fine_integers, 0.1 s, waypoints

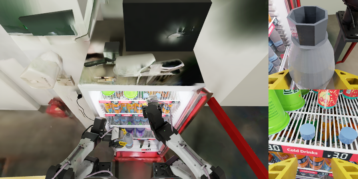R 315 -101 701, 90 9 -43, 12 -99 3, 42. L 153 43 577, 3 -91 -41, -100 -3 0, 51. Camera -99 -22 1448, 57 1 -82, 1 -100 -1
31521,-10078,70073,-26240,-1767,-16497,4230,15325,4347,57702,15398,-14879,9947,5067

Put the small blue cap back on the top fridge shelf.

31469,-8741,71485,-26033,-1142,-16857,4260,15235,4347,57634,15496,-14848,10040,1142
